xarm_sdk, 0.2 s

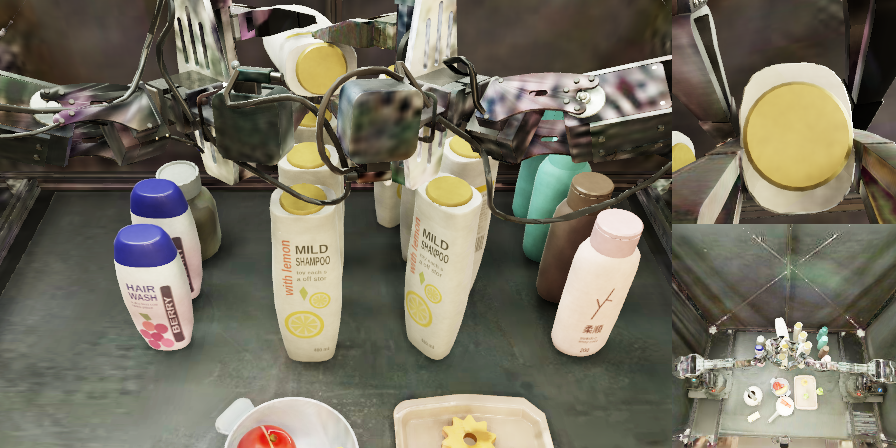R 184 6 322, 60 79 -13, 22 0 98, 38. L 208 22 318, 65 -76 -9, 21 6 98, 51. Camera -303 -12 577, 75 2 -66, 1 -100 -1
right.set_servo_cartesian([184.2, 5.9, 321.8, 97.5, -10.1, 141.6])
right.set_gripper_position(611)
left.set_servo_cartesian([207.6, 21.9, 318.2, 95.5, 11.3, 41.7])
left.set_gripper_position(827)

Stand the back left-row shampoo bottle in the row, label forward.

right.set_servo_cartesian([184.1, 6.0, 321.8, 97.5, -10.0, 141.6])
right.set_gripper_position(0)
left.set_servo_cartesian([209.5, 22.6, 316.2, 95.7, 11.5, 42.1])
left.set_gripper_position(781)
